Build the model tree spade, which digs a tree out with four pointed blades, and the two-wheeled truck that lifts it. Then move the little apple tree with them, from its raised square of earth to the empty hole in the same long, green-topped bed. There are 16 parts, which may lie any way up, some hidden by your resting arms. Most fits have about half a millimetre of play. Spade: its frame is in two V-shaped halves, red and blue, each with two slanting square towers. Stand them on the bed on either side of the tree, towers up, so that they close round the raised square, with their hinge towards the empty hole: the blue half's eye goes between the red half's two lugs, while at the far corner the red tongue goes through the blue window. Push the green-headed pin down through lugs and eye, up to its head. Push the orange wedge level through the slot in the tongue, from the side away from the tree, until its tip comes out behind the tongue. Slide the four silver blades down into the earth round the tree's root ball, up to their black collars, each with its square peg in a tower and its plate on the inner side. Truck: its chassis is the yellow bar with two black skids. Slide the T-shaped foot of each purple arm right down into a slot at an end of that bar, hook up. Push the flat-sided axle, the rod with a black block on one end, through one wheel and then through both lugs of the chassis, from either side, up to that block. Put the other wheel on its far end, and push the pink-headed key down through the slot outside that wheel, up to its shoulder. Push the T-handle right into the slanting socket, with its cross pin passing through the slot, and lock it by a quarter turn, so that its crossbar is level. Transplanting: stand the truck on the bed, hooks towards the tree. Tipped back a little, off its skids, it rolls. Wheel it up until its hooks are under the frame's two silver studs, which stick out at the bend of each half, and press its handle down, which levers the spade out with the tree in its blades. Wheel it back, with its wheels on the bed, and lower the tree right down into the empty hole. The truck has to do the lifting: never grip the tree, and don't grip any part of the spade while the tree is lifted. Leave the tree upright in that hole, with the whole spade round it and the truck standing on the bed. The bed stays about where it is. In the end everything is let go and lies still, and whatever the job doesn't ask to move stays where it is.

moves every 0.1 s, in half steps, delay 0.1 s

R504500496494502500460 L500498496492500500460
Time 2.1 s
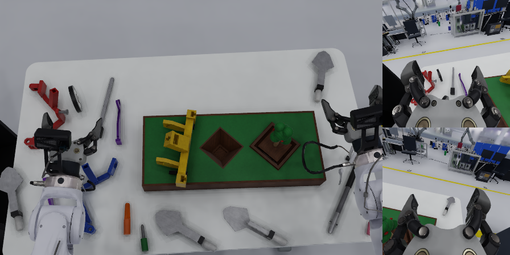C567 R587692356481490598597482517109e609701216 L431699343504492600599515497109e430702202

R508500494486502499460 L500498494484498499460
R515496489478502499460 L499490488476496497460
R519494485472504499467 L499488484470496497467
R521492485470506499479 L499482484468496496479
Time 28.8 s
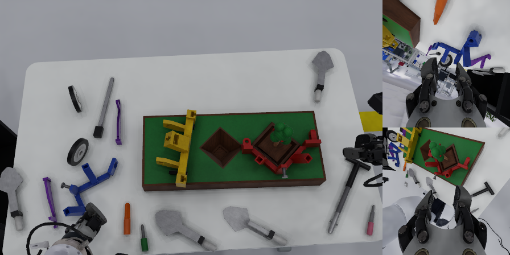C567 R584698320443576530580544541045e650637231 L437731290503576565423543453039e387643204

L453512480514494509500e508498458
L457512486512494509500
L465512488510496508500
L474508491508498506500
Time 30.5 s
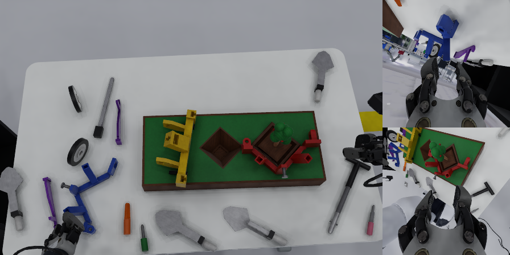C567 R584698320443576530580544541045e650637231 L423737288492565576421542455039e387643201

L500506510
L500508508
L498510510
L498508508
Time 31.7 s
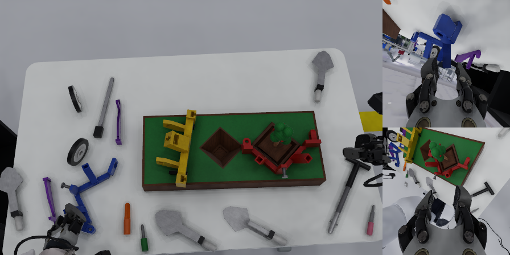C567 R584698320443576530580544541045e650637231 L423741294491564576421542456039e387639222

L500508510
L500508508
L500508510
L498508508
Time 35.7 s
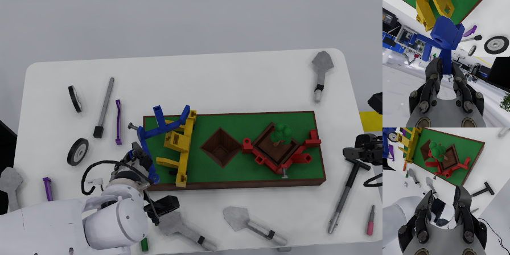C567 R584698320443576530580544541045e650637231 L469705322504565576415542469020e400629253

L558470541504524500490
L558472543504524500490
L560474543504524500490
L554474541504522500490
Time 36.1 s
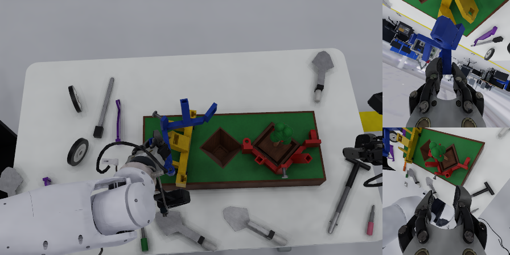C567 R584698320443576530580544541045e650637231 L481702329518565574411542485020e405624257

L556478541502524500490
L558480543502524500490
L556480541504522500490
L556482541504524500490
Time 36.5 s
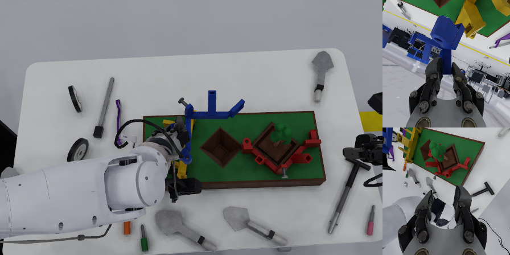C567 R584698320443576530580544541045e650637231 L493699335531565570409542501020e411620263

L560486541502526500490
L554486541502522500490
L556488541504522500490
L560492543504524500490
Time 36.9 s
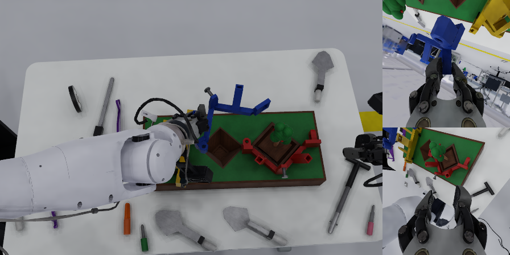C567 R584698320443576530580544541045e650637231 L505697342543564563411542518020e419618268

L554496539502524500490e537512526
L554498541502524500490e537516526
L558500541502524500490
L556500539502522500490
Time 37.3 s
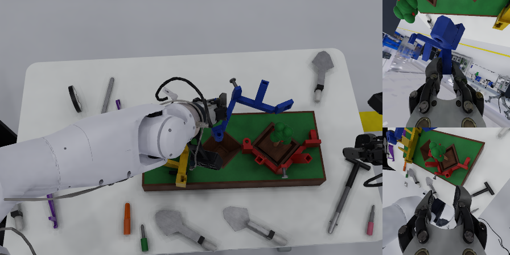C567 R584698320443576530580544541045e650637231 L518697349554564554416542535020e427620274

L554502541502522500490
L558506541502524500490
L556508539500522500490
L552518539500520500490
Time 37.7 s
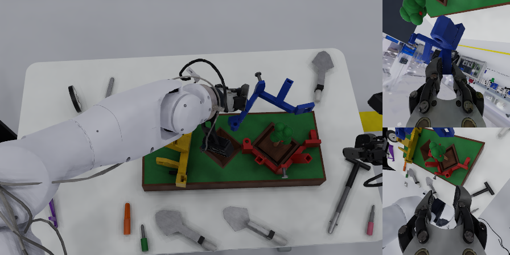C567 R584698320443576530580544541045e650637231 L530699355563564543424542549020e439624279

L552526541502520500490
L544528534502518500490
L527542525502512500490
L515560521
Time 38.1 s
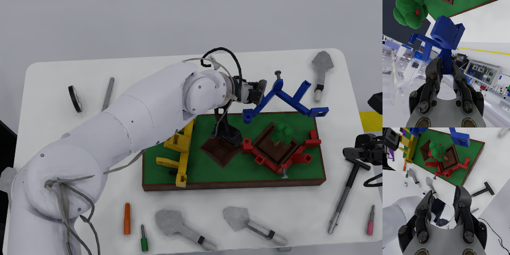C567 R584698320443576530580544541045e650637231 L541704361569564534432542560020e452633282

L509568512500504500490
L506562506
L498556506
L498548504
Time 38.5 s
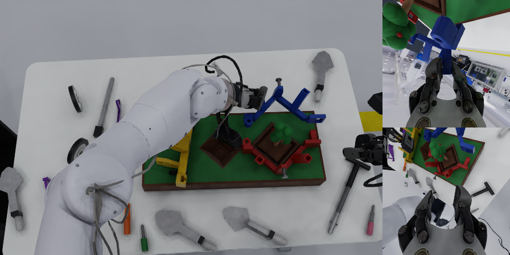C567 R584698320443576530580544541045e650637231 L543717363570564532434542562020e460644282

L500538502
L498528504
L498522504
L500518502
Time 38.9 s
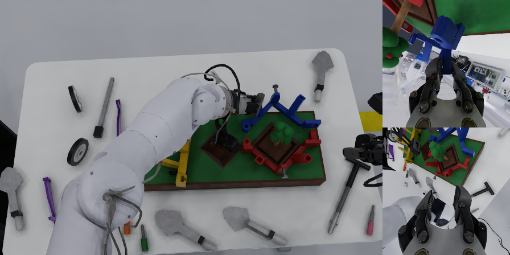C567 R584698320443576530580544541045e650637231 L542725363570564532434542562020e463650281

L502514502
L500512502
L500512502
L500514502
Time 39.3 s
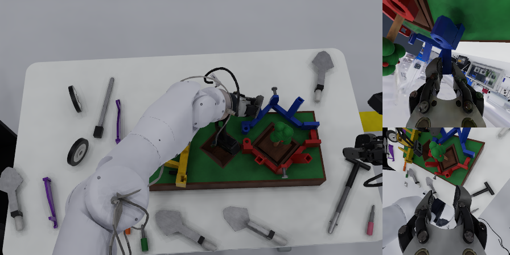C567 R584698320443576530580544541045e650637231 L542728363570564532434542562020e465653281

L500510502
L498504502
hold
hold
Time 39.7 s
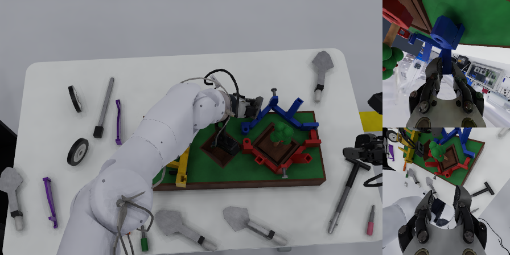C567 R584698320443576530580544541045e650637231 L542729363570564532434542562020e466654280

hold
L498500498
L498498494502500500490
L498500492
L498500490
L500500490
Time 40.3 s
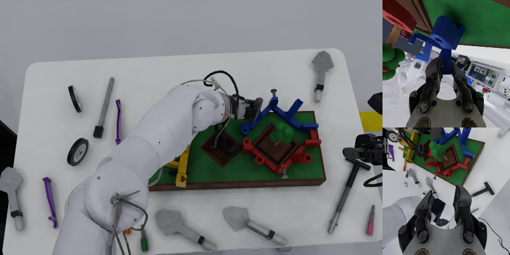C567 R584698320443576530580544541045e650637231 L542729362570563533434541562020e464653281

L500500490
L500500490
L500500492
L501500488
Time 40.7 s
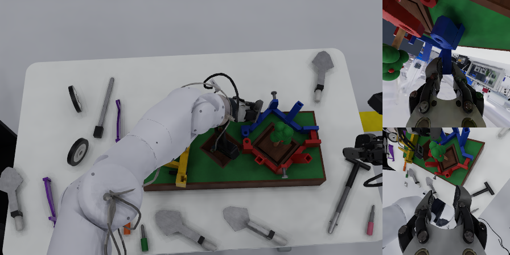C567 R584698320443576530580544541045e650637231 L542729360570563533434541562020e462651281

L501500486
L501500486
L501500486
L501500484
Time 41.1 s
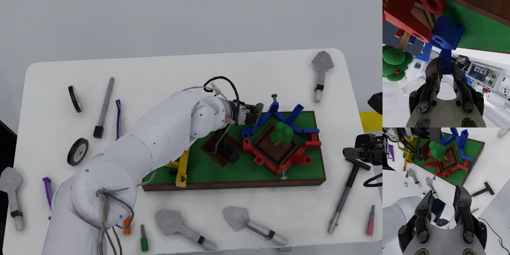C567 R584698320443576530580544541045e650637231 L542729358570563533434541562020e460650282

L501500486
L501500486
L501500486
L501500486
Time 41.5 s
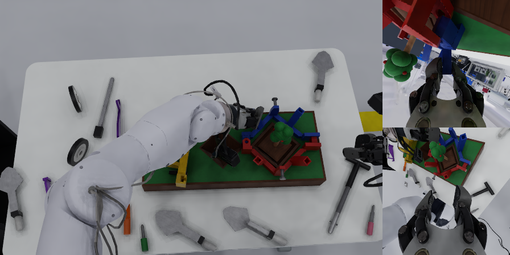C567 R584698320443576530580544541045e650637231 L542729356570563533434541562020e458648282

L501500488
L500500492
L500500492
L500500492
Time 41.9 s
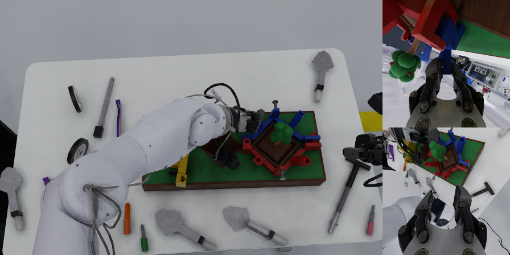C567 R584698320443576530580544541045e650637231 L543729354570563533434541562020e456647282

L500500494
L500500496
L500500496
hold
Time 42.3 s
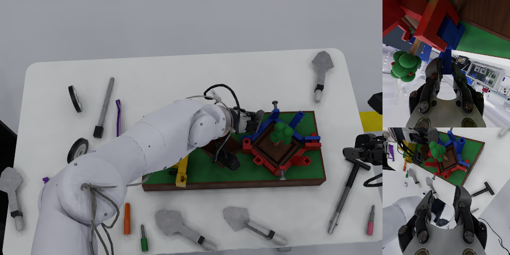C567 R584698320443576530580544541045e650637231 L542729353570563533433541562020e456647282

hold
hold
L502500498500502500514
L502500498500502500513
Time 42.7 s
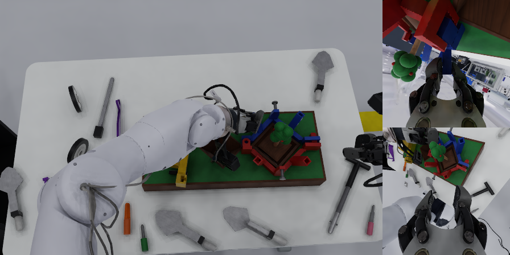C567 R584698320443576530580544541045e650637231 L542729353570563533434541562020e456646282

L502500500500500500511
hold
hold
hold
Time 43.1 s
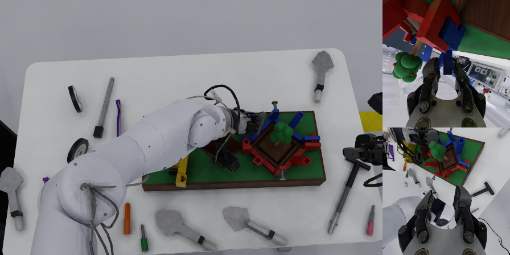C567 R584698320443576530580544541045e650637231 L543729353570564532434541563032e455646282

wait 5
R496508500504496496494 L490492496
R490516500506492490494 L480484491
R478530495509484484500 L467470488
R472540495513480479500 L459464482
R470540493513482479500 L449462482500502508500
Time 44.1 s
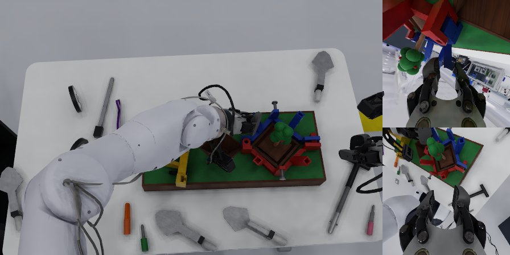C567 R583702321448580531580533550039e650639233 L538725351570563533434541562032e450642282

R470538493511484480500 L441464479497504516500
R478528495509486486500 L453468486499502514500
R480524495507488488500 L451472488499502516500
R482526497509488486500 L443472481495504522500
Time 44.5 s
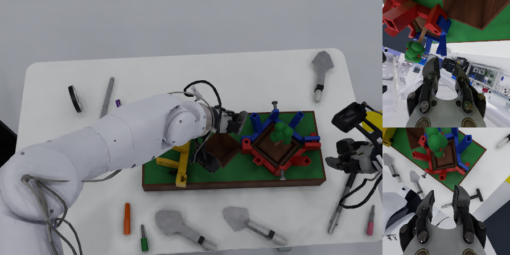C567 R578709320456583533578518560039e649642236 L528719348564570531431536563032e442631281

R476530493509486486500 L433466487497504524500
R484520495504492492500 L460476494499502512500e477474489
R484520497502492494500 L458480492497502514500e477478489
R484526501506492490500 L447476483495504520500
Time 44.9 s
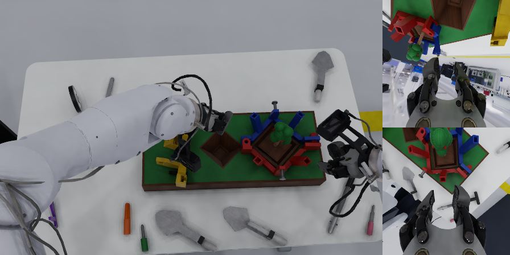C567 R575714320460585534574508567039e648645239 L517714345555579528428528563032e437623278

R482532499507490488500 L436464489497504522500
R486520497502494494500 L458478492499502514500
R488516499 L458478492499502514500
R490518504500498498500 L443476483495504520500
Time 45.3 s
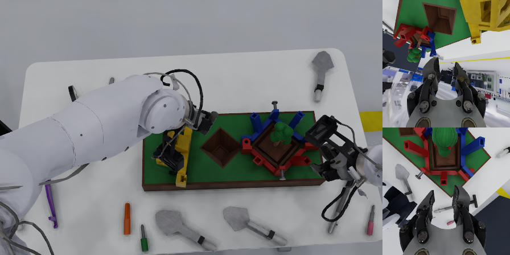C567 R573718320463586535571502570039e647647241 L507710343545586525426520564032e434616275

R490524506 L430466489497502524500
R494516504 L458478494499502514500
R498506500 L460478492499502514500
L449480486495502518500
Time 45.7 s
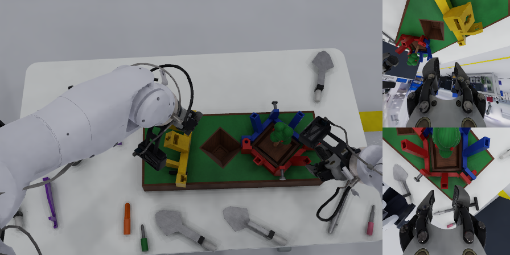C567 R571721321464587535571501571039e646649243 L497705340534591522425512565032e432609272

L450474492497502518500
L460480492499502514500
L474486493500502508500e488494491
L476490495498502508500e488498493
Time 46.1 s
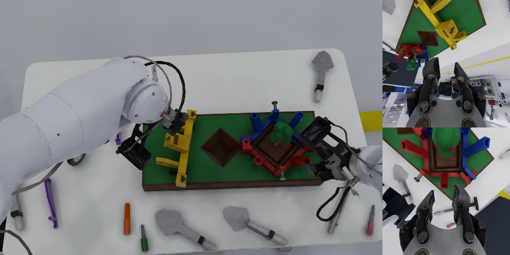C567 R571721321464587535571501571039e646649243 L488701339524595520425505566032e431605270

L480490495498502506500
L482490497500500506500
L482490497
L484494495500502506500
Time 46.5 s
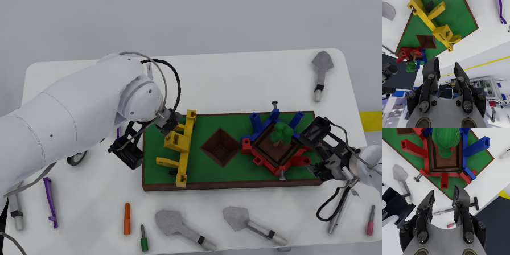C567 R571721321464587535571501571039e646649243 L485699338520596519425503566032e430604269

L484494495498502506500
L486494493498502506500
L486492497
L492496498
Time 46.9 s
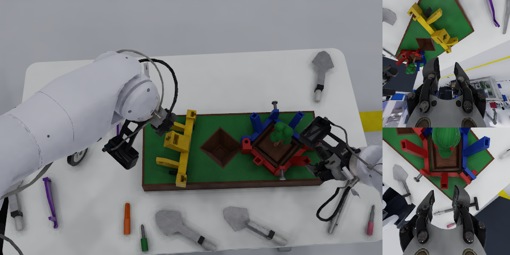C567 R571721321464587535571501571039e646649243 L482698337517597518425501566032e429603268

L496500498
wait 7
R498506502
R496512504
R498512504
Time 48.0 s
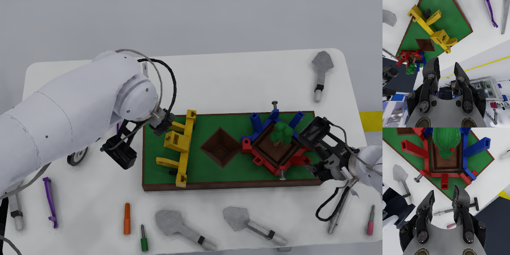C567 R571722321464586535571501571039e645650244 L481698337517597518426500567032e429602267

R498510504
R498512506
R498512504
R498512504
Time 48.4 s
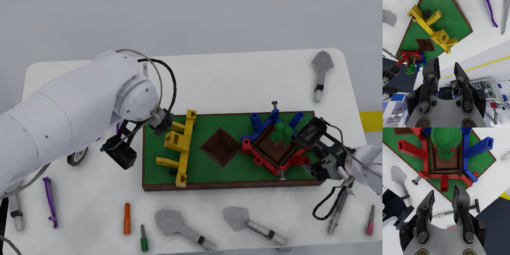C567 R570724322464586535571501571039e645651245 L481698337517597518426500567032e429602267

R496512506
R496510504
R496510504
R498512506
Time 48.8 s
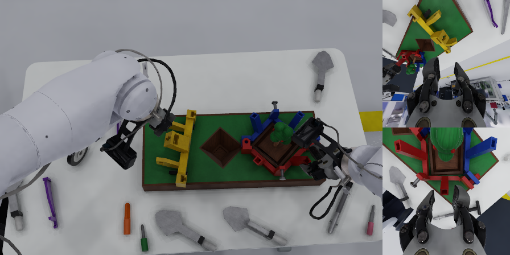C567 R569726323464586535571501571039e644653246 L481698337517597518426500567032e429602267

R498512504
R498512504
R496512506
R498510506
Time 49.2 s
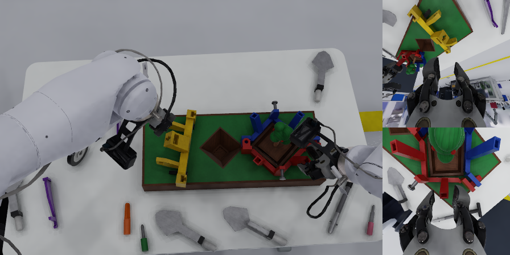C567 R568729324464586535571501571039e643654247 L481698337517597518426500567032e429602267

R496510504
R496512504
R498512504
R500506502
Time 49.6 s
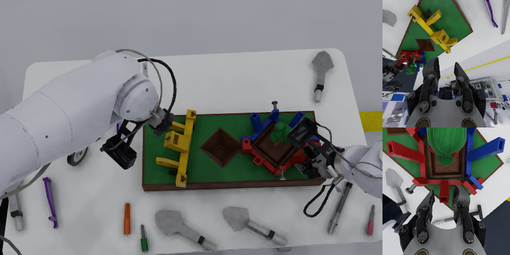C567 R567731325464586535571501571039e642656248 L481698337516597518426500567032e429602267

hold
hold
hold
R500500500500500498460
R500500500500500498460
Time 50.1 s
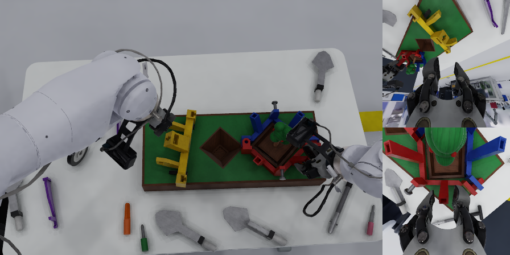C567 R567731325464587535571501571032e642656248 L481698337516597518426500567032e429602267

R500500500500500500474
R500498500500500500481
R500498500500500500481
R500498500500500500481
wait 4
R502500502500498500490
R504500504500494500490
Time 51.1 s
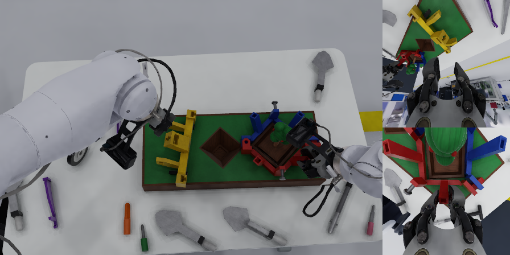C567 R567731325464587535571501571019e642656248 L481698337516597518426500567032e429602267

R504500508502494500490
R506500508502494500490
R504500508
R502500508
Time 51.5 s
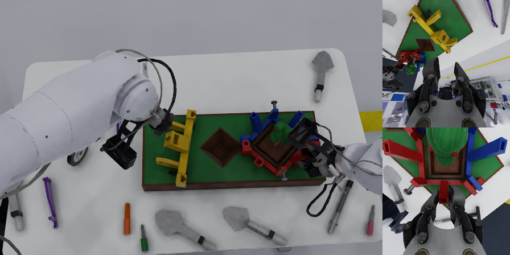C567 R568731326463587533567501574019e642656249 L481698337516597518426500567032e429602267

R500500508
R500498508
R502498506
R500500504
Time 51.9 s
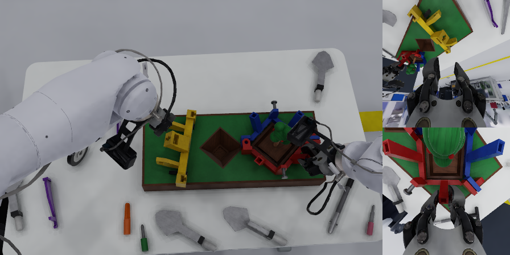C567 R568731326463587533567500574019e641656249 L481698337516597518426500567032e429602267

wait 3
R500498502500500500514
R500498502500500500513
R500500500500500500511
hold
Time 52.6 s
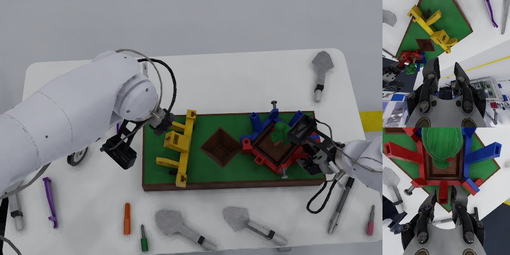C567 R568731327463586534567500574031e641656249 L481698337516597518426500567032e429602267

hold
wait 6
R506488496 L497510486496494502505
R510476490 L493520474492488504505
R515460489 L490532455486482503500
